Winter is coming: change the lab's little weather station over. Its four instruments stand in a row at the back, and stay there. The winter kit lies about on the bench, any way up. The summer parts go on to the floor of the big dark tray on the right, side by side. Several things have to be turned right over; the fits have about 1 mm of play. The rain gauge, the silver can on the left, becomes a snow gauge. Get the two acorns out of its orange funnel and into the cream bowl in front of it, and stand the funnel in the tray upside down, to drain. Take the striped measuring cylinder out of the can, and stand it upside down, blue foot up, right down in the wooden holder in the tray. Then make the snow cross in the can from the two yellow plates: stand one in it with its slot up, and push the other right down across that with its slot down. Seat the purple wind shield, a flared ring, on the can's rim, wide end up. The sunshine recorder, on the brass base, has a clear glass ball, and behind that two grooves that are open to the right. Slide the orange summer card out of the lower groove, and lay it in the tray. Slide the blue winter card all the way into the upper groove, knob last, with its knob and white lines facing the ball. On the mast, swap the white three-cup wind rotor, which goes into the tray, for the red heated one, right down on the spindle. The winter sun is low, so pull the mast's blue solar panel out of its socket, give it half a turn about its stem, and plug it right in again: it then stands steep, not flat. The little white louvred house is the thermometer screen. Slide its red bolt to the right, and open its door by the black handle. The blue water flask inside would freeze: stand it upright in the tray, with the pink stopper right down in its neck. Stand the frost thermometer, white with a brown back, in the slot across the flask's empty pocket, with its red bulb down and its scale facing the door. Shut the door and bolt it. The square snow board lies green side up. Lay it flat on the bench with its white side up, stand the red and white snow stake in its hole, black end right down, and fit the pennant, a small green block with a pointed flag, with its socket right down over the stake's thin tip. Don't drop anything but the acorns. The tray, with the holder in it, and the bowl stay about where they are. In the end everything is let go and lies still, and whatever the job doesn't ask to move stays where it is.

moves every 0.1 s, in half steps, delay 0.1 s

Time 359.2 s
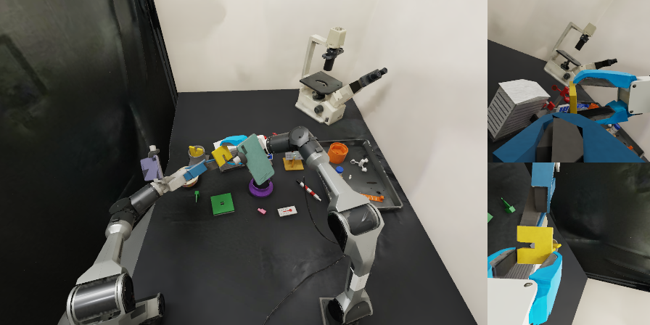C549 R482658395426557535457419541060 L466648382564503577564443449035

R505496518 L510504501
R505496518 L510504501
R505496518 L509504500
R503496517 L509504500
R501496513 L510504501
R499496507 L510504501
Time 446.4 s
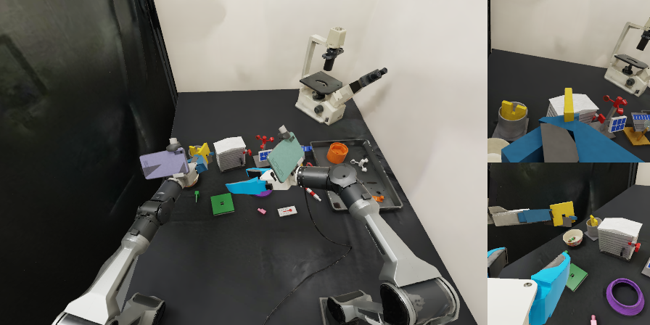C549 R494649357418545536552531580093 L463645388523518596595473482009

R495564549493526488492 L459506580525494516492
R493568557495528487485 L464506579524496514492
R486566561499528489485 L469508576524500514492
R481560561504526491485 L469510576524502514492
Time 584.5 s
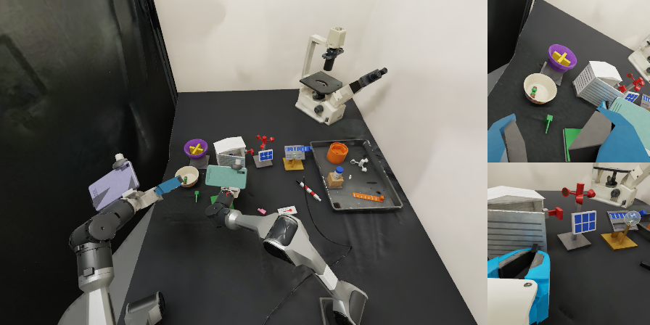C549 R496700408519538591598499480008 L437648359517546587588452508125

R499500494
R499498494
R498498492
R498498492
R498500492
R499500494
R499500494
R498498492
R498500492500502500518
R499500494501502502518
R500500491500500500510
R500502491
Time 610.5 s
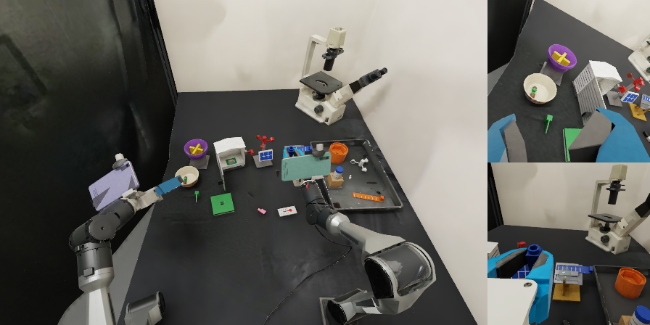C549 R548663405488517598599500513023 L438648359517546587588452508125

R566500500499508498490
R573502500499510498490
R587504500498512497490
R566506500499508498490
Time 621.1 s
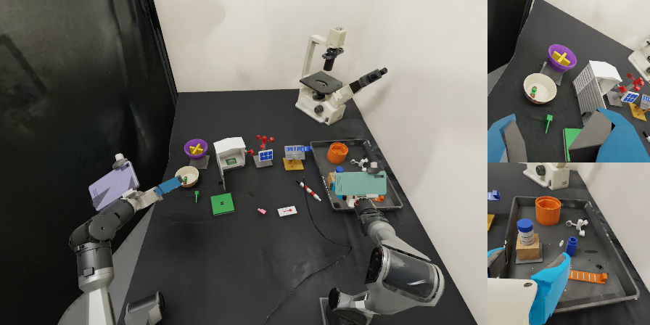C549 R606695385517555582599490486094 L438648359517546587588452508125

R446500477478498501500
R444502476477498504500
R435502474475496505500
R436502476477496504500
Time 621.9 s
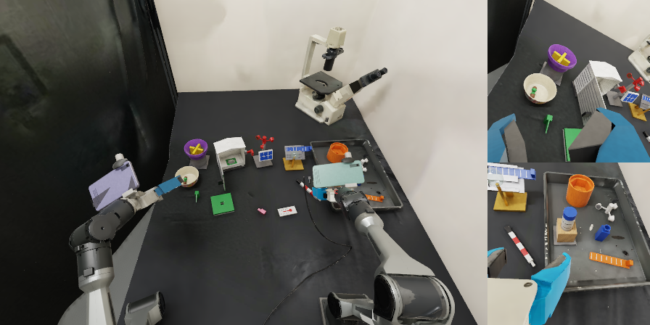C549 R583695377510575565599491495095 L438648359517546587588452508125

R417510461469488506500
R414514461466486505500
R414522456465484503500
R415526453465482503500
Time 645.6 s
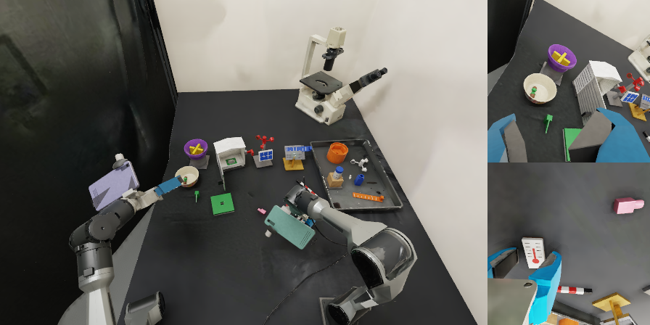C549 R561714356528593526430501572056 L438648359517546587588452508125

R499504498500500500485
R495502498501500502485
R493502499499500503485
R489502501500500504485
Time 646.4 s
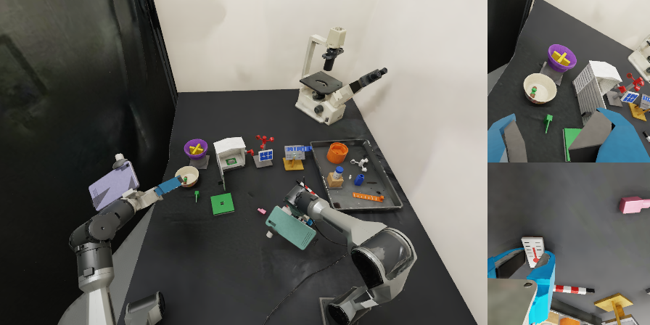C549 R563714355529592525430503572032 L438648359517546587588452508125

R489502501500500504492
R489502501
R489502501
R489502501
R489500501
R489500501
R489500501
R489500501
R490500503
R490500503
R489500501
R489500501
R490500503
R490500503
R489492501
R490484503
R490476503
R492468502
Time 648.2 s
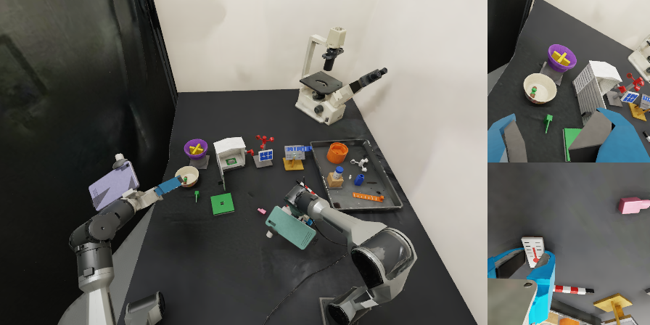C549 R562714356528593525430502571032 L438648359517546587588452508125

R496458500
R503448501
R504454500
R505462502
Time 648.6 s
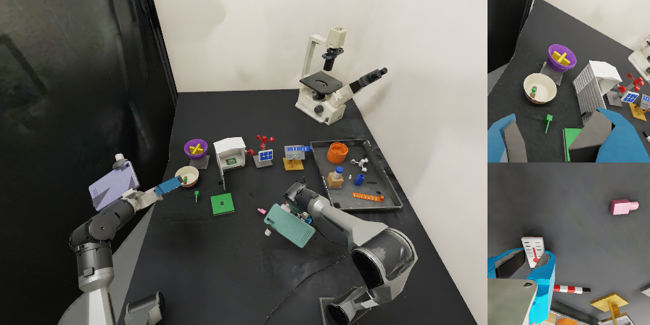C549 R560713356527593524430502571032 L438648359517546587588452508125

R504470500
R505472502
R504472503
R504472503
R504472503
R504472503
R504472503
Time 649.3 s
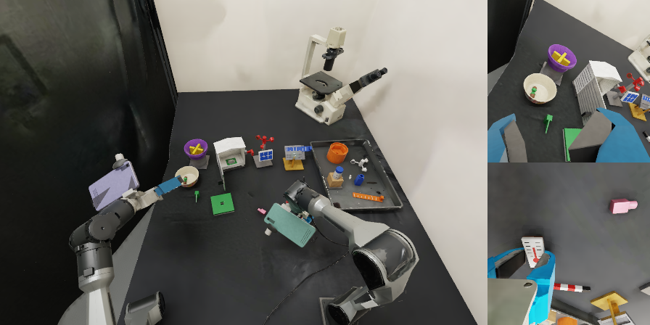C549 R560711356527593524430502571032 L438648359517546587588452508125

R504478503
R503486501
R502494499
hold
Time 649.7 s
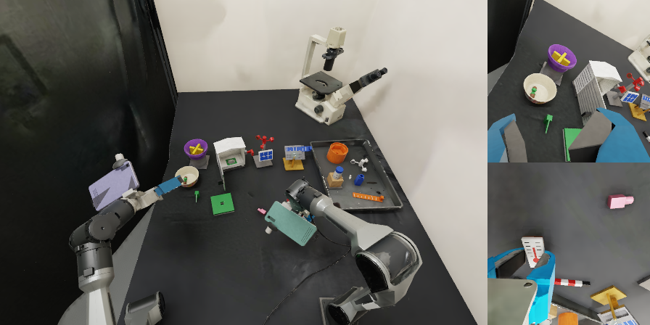C549 R561708356527593525430501572032 L438648359517546587588452508125

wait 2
R492486502504502507490
R481476503507504512490
R464478509508510523490
R449486515508514530490
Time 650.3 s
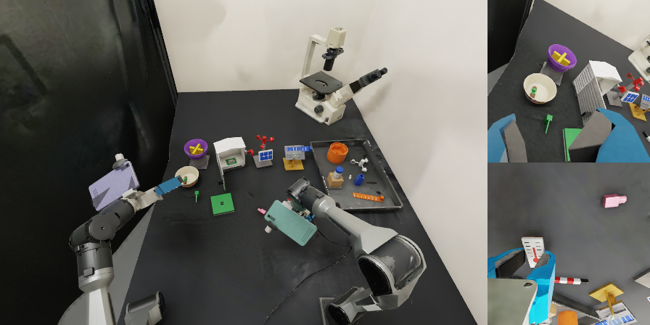C549 R559706356524593527431497572032 L438648359517546587588452508125

R436494521510518538490
R425496530513520543490
R420494537514522545490
R422494541514524545490
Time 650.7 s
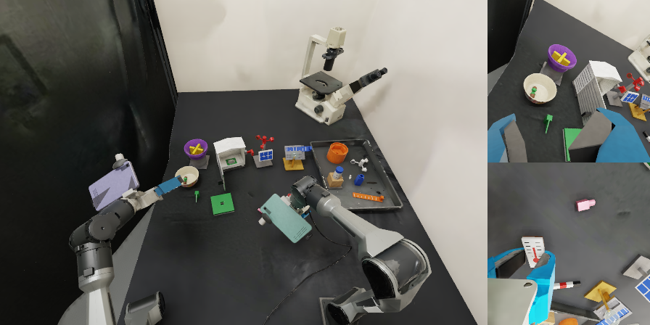C549 R551705357511595528438484577032 L438648359517546587588452508125

R425492542514526545490
R427490545514528545490
R431490545511530544490
R436490545510530543490
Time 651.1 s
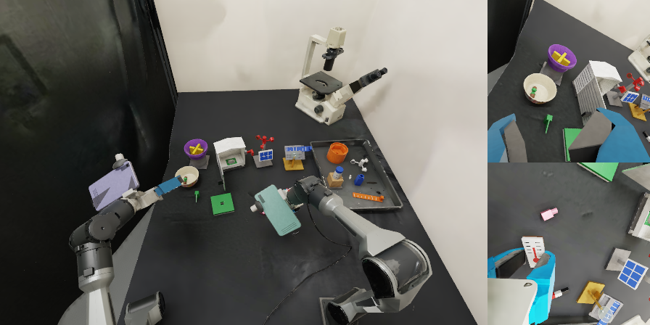C549 R538704364492593535454466582032 L438648359517546587588452508125

R438492546509532541490
R441494546507532542490
R441494546506532540490
R441492546506532540490
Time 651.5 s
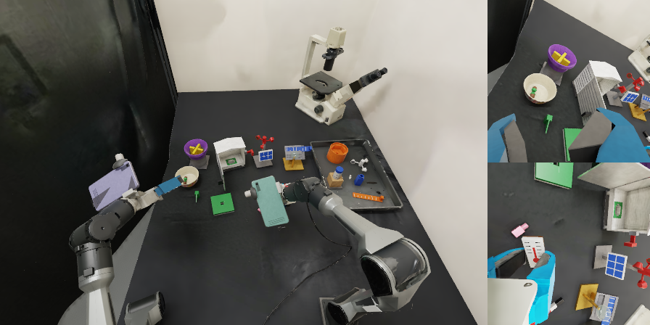C549 R526700371476587543480452586032 L438648359517546587588452508125

R444492547504534541490
R446492546504534541490
R446490546504534541490
R446490546503534539490
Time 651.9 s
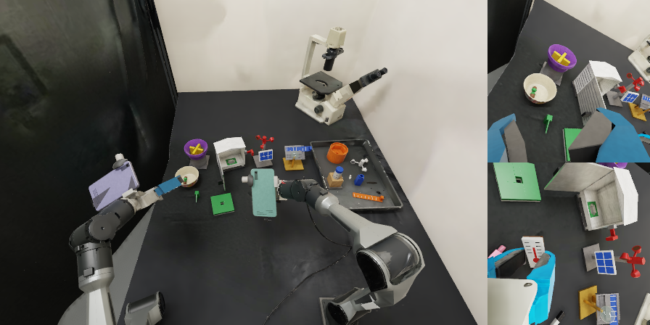C549 R517698379466579551506448585032 L438648359517546587588452508125

R448490547503534539490
R451488548503536539490
R454486549503536539490
R455486550502536540490
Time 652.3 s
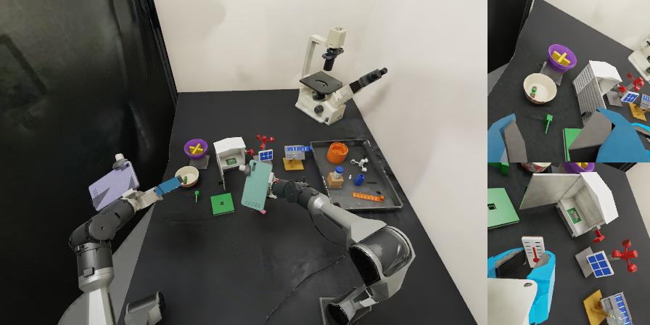C549 R508695386461571559532451581032 L438648359517546587588452508125

R457486551502536540490
R457482554503536539490
R459480555506538540490
R461478554505538538490
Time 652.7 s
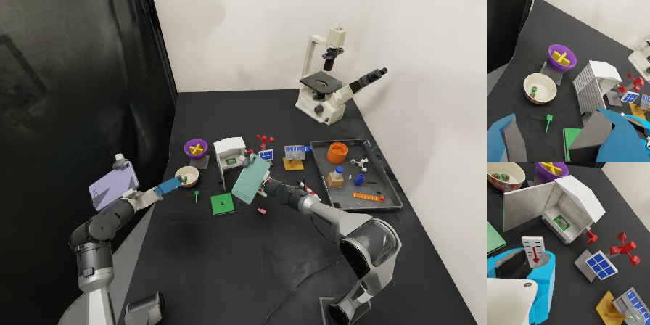C549 R502694391459564565553458574032 L438648359517546587588452508125

R466482553503540539490
R469484551502540537490
R474490549504540537490
R478494547503542535490
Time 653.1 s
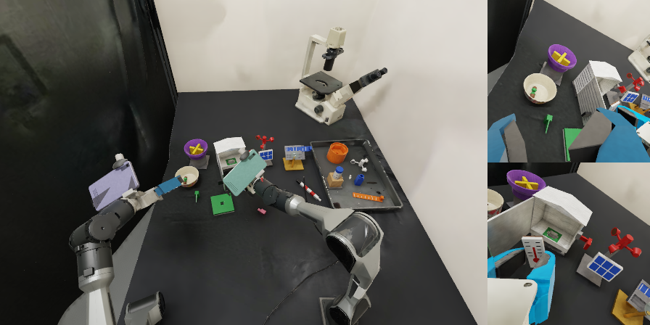C549 R494692399461554575576472559032 L438648359517546587588452508125

R481498545505542534490
R483502544504540532490
R485502552504534528490
R486502558504528523490
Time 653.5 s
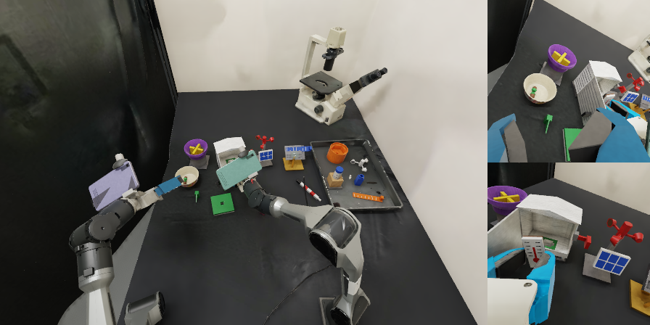C549 R489693406469547582590486542032 L438648359517546587588452508125

R489500563503520514490
R495500562504514507490
R499500551504508503490
R504500544502506499490
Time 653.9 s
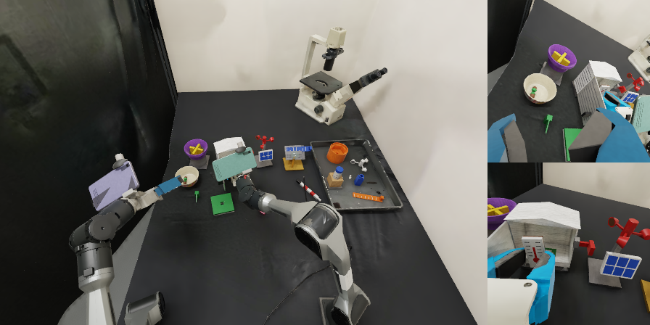C549 R485693415472544586594493534032 L438648359517546587588452508125

R506502540
R503504535
R505506525
R504510520
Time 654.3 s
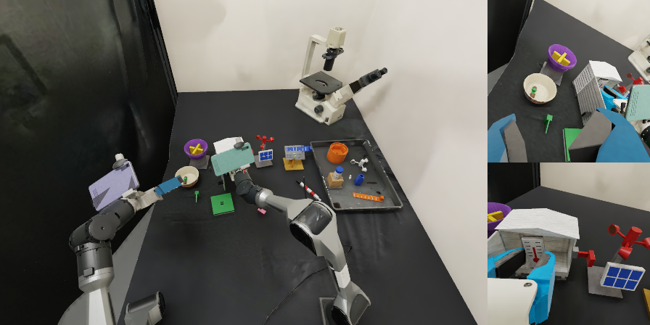C549 R484692420473543586594493533032 L438648359517546587588452508125

R504512520
R503512519
R504512520
R504512520
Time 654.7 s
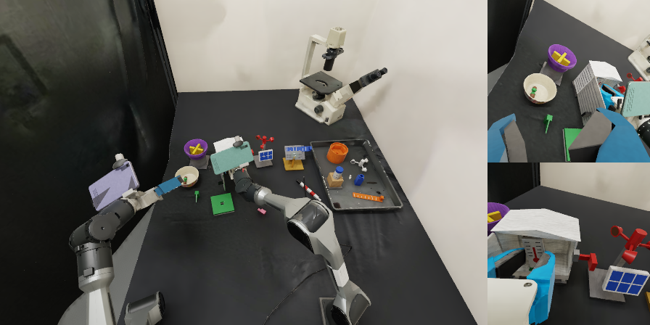C549 R483693422473543586594493533032 L438648359517546587588452508125

R507508517
R509506511
R508504507
R508504507
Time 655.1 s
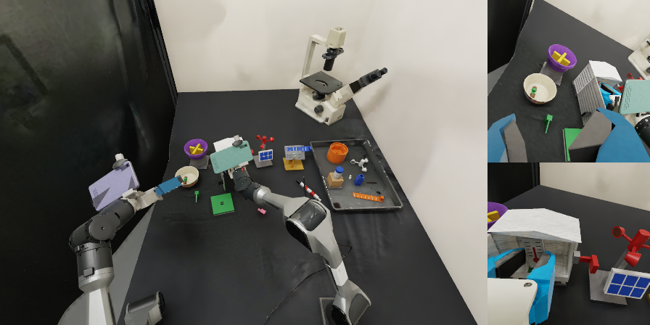C549 R483694424473543586594493533032 L438648359517546587588452508125

R508506507
R508504507
R508506507
R508504507
R508504507
R508504507
R508504507
R508504507
R508504507
R507504505
R506504503
R504500503
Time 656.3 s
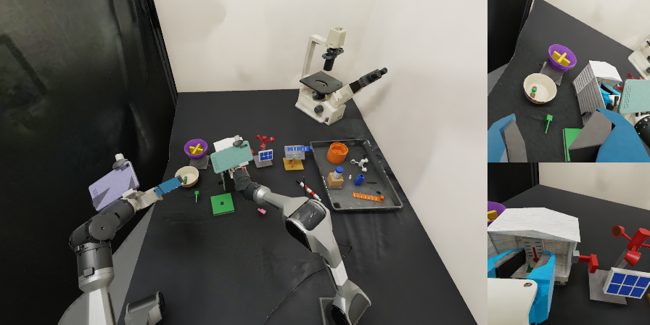C549 R483695424474544586594493532032 L438648359517546587588452508125

R504498503
R504498503
R504498503
R504498503
R504498503
R504498503
R504498503
R504498503
R504498503
R504496500
R504496500503500501490
R504498500
R506498499
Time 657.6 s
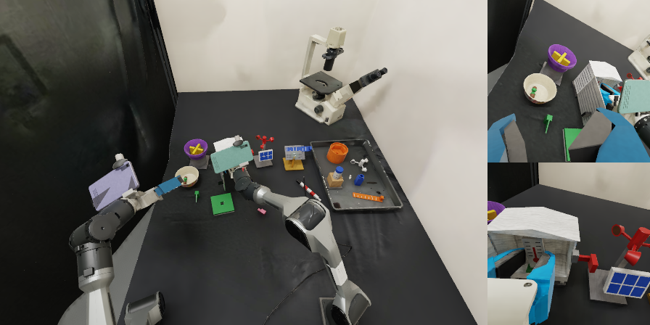C549 R483695425474544586594493532032 L438648359517546587588452508126

R506498499
R506500499
R506498499
R506498499
R506502499
R506506499
R506508499
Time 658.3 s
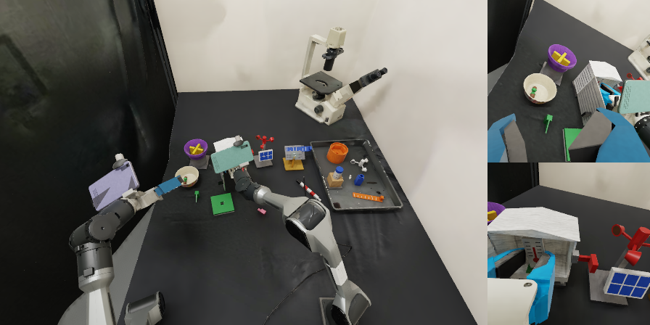C549 R483695425473543586594494532032 L438648359517546587588452508126

R506512499
R507514501
R507514501
R505512502
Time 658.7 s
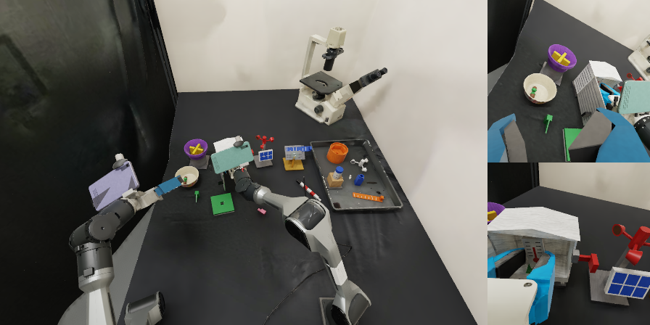C549 R483695425473543586594494532032 L438648359517546587588452508126

R505508502
R504508503
R505508504
R505508504
R503504505
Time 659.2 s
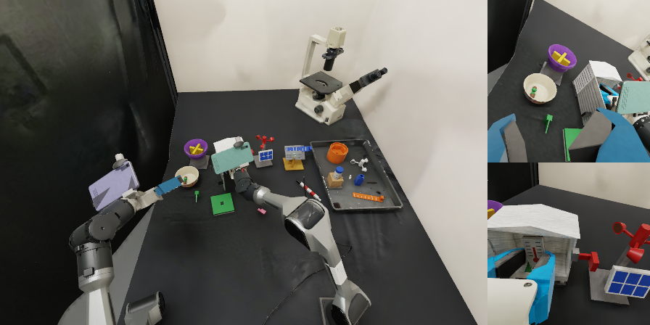C549 R483697425473543586594494532032 L438648359517546587588452508126

R499502503
R498500501503498501490
R497502499
R494502497
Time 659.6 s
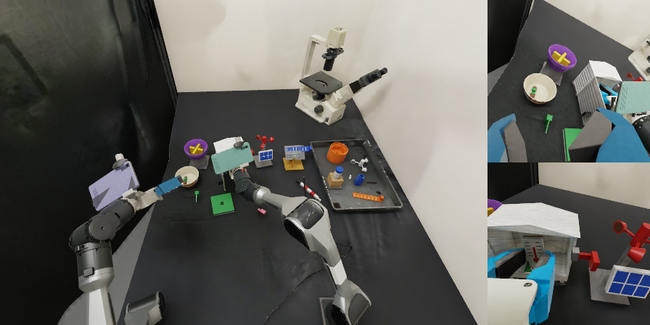C549 R483697425473543586594493532032 L438648359517546587588452508126

R493504495503498501490
R493504492504498500490
R494504494505498502490
R497504495
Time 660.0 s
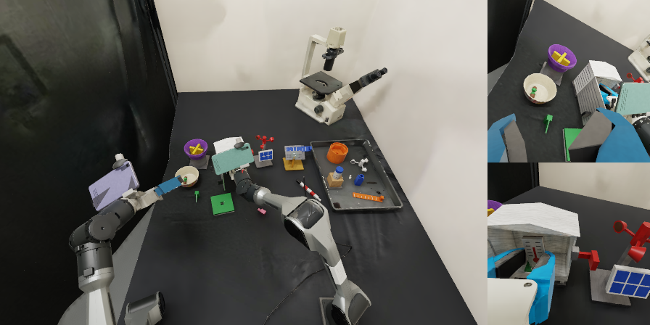C549 R483697426473541587594494533032 L438648359517546587588452508126

R499504494504500503490
R499504494
R499504494502500503490
R501504493502498503490
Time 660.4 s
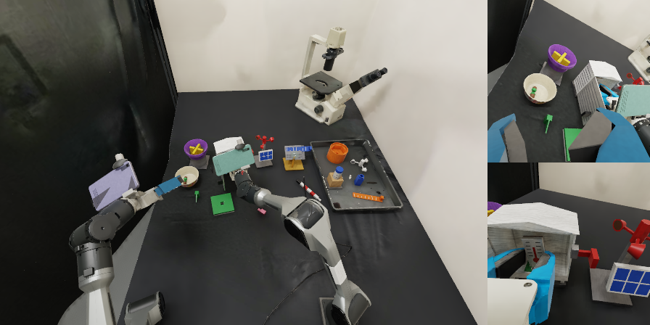C549 R483697425472539588595495532032 L438648359517546587588452508126

R503504494501498506490
R503506494499498507490
R503502496499498510490
R503498498500498512490
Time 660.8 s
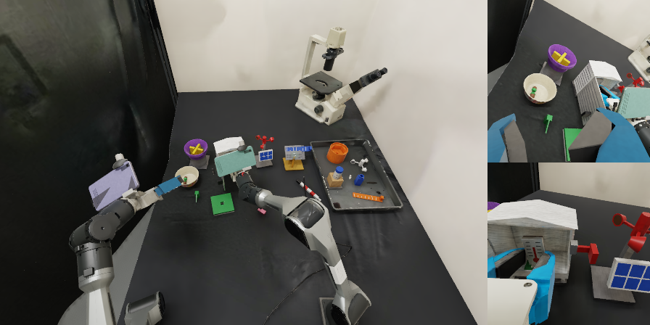C549 R484698425470538587595499533032 L438648359517546587588452508126

R503496498499498510490
R503494498499498510490
R503494496
R503494496
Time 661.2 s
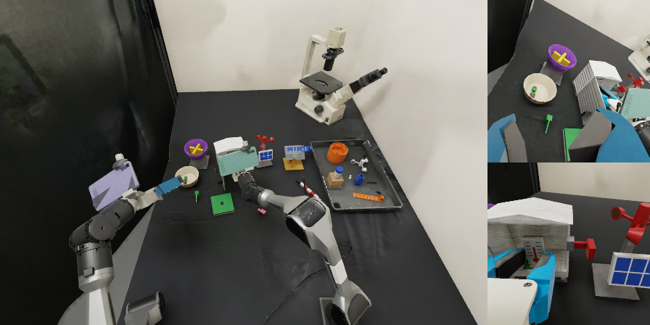C549 R484699426468538587594504533032 L438648359517546587588452508126

R501492497
R501492497
R500492496
R500492496
R501492497
R501492497
R501492497
R500492496
R501492497
R501492497
R501494497
R500492496500500500519
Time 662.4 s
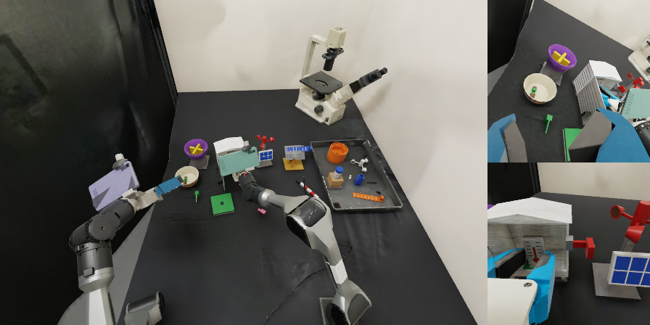C549 R484699426468538587594505533032 L438648359517546587588452508126

R500492496500500500519
R501488486500500500512
R503486476
R503484469
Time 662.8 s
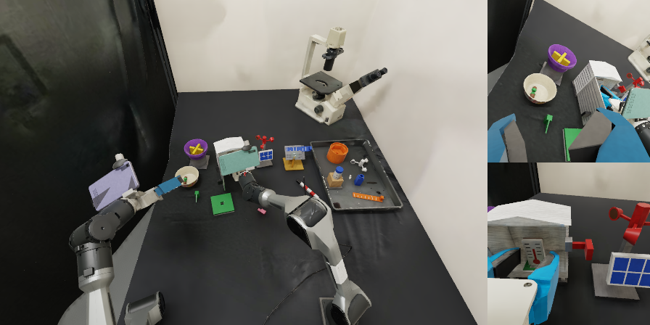C549 R485698425468537587594506532049 L438648359517546587588452508126

R505486468
R501486470
R501488477
R500488479
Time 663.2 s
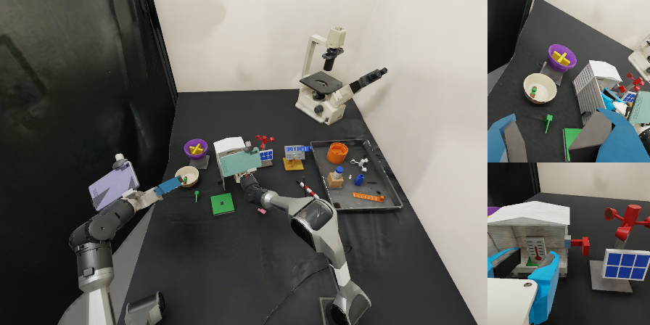C549 R486696421468538587594506532049 L438648359517546587588452508126

R503488480
R502488478
R502488478
R501490481
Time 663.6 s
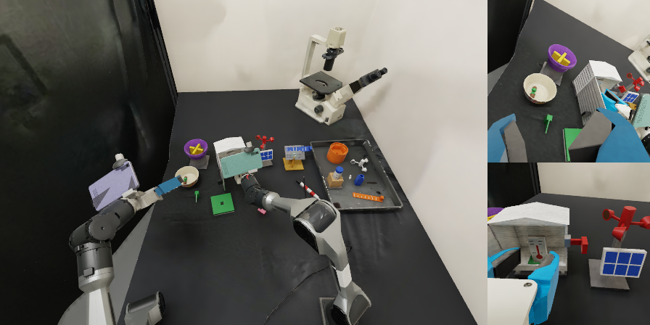C549 R487695419468538587594506532049 L438648359517546587588452508126

R499492487
R499494489
R498496492
R498496492
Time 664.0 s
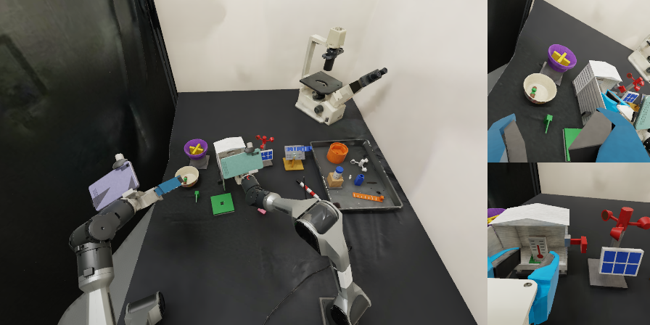C549 R487694418468538587594506532049 L438648359517546587588452508126

R496496493
R496496493
R496496493
R496496493
R496496493
R498498492
R500498496
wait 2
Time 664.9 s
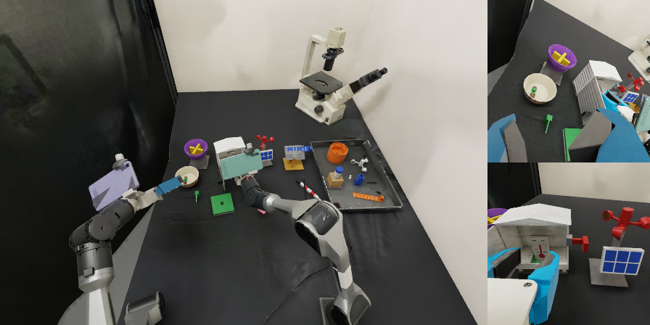C549 R487694417468538587594506532049 L438648359517546587588452508126

hold
R505490481
R509482463
R510468444
R511460432
R508466441
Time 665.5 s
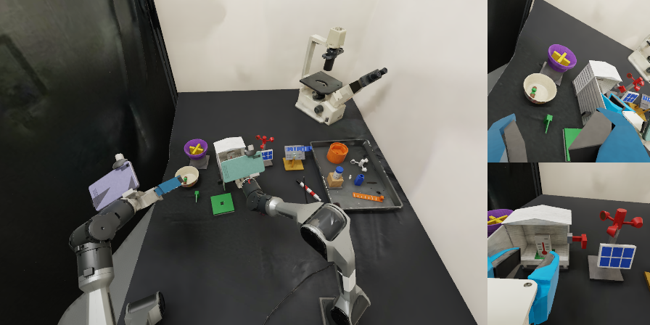C549 R488690411468538587594506532049 L438648359517546587588452508126

R505466438504500503492
R504468434504502503492
R504470436504502503485
R499470432503504501485
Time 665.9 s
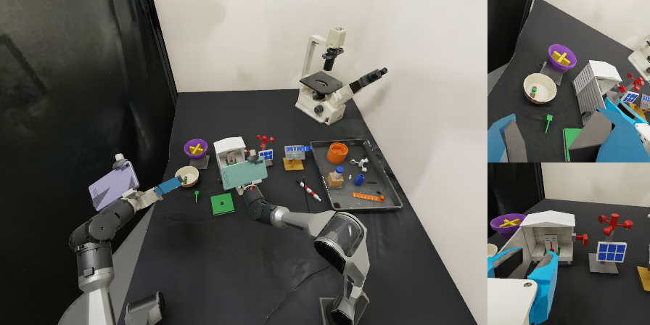C549 R489683400468535588594506532040 L438648359517546587588452508126

R499472428504504500485
R497476433503504498485
R486488433501506497485
R474496432500508496488
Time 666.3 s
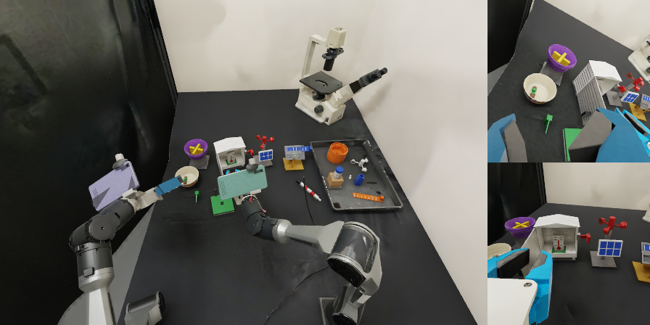C549 R488678389469533589595506531019 L438648359517546587588452508126

R477502451498506497491
R462512464498506497493
R445526475497506495500
R451528481496506493500
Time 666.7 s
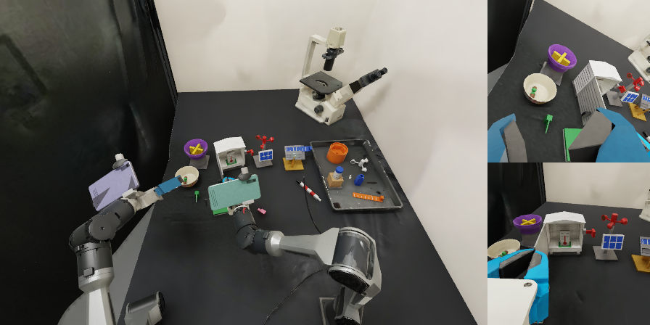C549 R483678379473534590596505527000 L438648359517546587588452508126

R443542497495504491500
R440548515496504493500
R455538518497502495500
R467536532
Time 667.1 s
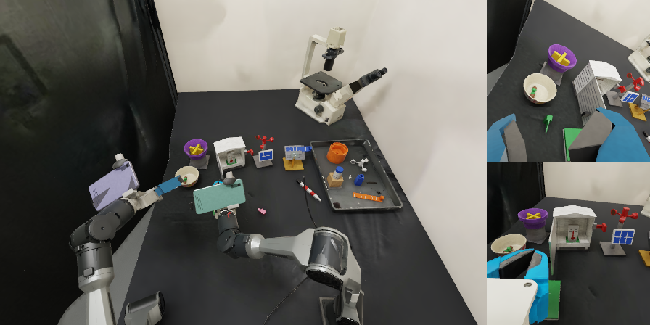C549 R474683379477537590597502524000 L438648359517546587588452508126

R471534546
R474532553
R481530552
R484524545
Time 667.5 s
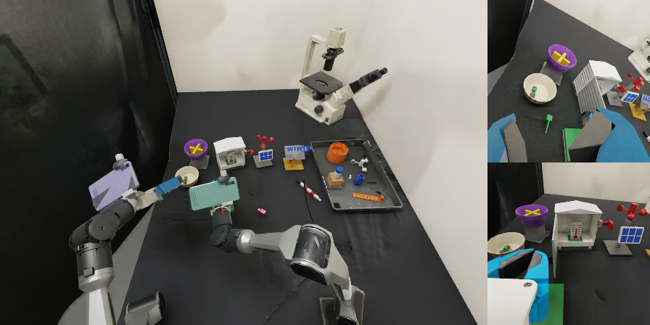C549 R471688384478537590597501523000 L438648359517546587588452508126

R485520543
R501514531
R517512523
R535510517
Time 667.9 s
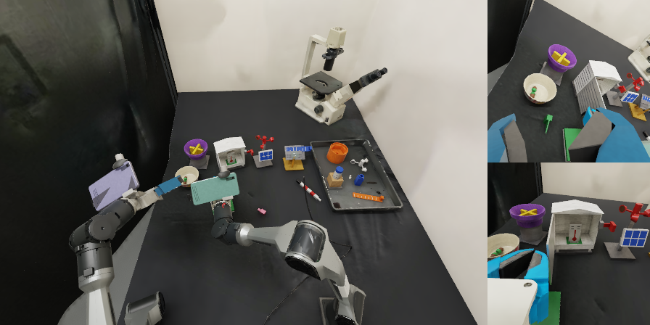C549 R471690390478537590597501523000 L438648359517546587588452508126

R548508517501496497500
R556504524
R558502530
R556502535500496500500
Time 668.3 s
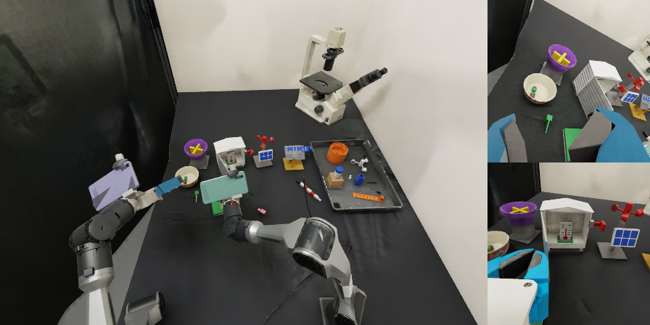C549 R479691392477538590597499525000 L438648359517546587588452508126

R551502538
R547502543500494500500
R544502546
R540502551
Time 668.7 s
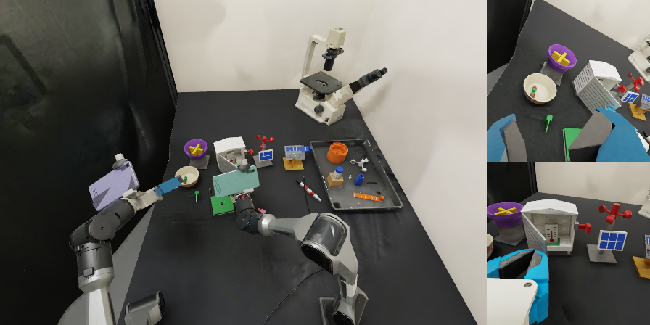C549 R488691398476537590597500526000 L438648359517546587588452508126

R535502556500494500500
R529502557
R524502560
R516500562500496500500
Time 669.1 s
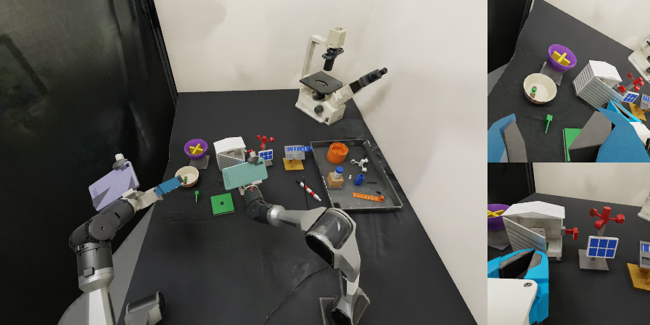C549 R494691407474537589596500528000 L438648359517546587588452508126

R510504559
R505506550
R502508540499496498500
R501508534
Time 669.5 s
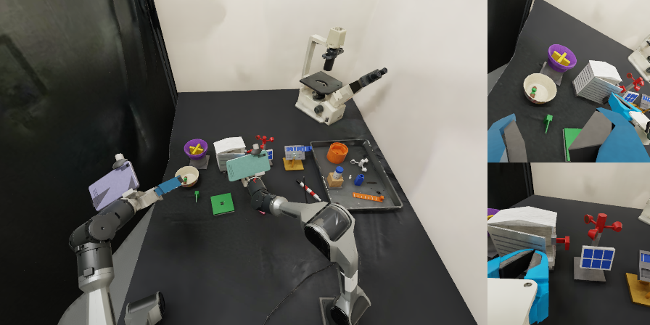C549 R496690415473537589596500529000 L438648359517546587588452508126

R500508530
R498508526
R499508523
R499508523
